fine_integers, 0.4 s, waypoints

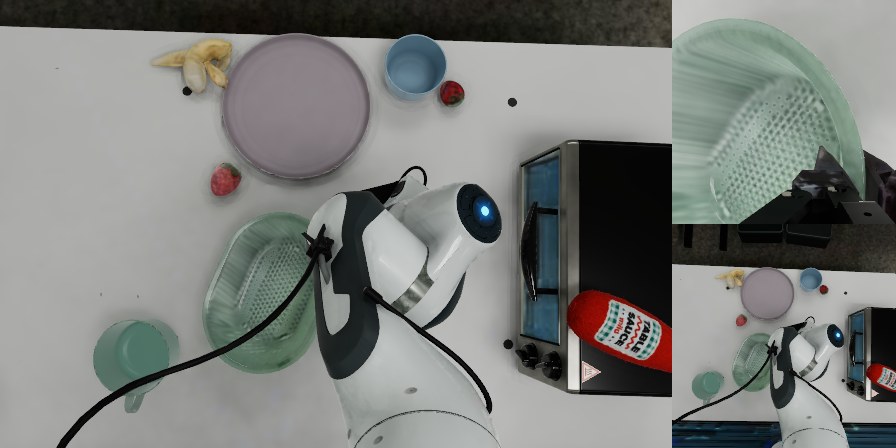R 478 45 67, -11 44 -89, 20 -87 -46, 15. Camera 450 51 1013, 9 -3 -100, 2 -100 3
47783,4509,6699,-26506,-3106,846,1512

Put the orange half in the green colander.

47883,4549,6339,-26538,-3124,788,5001
